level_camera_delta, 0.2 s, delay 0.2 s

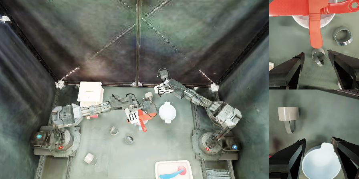R 193 1088 532, -6 97 25, 97 0 23, 43. L -24 1042 346, 0 100 0, 29 0 -96, 39. Camera 1233, 0 89 45, 100 0 0

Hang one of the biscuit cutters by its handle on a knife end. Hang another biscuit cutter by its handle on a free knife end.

R493492492500498500501 L501498500500500500501
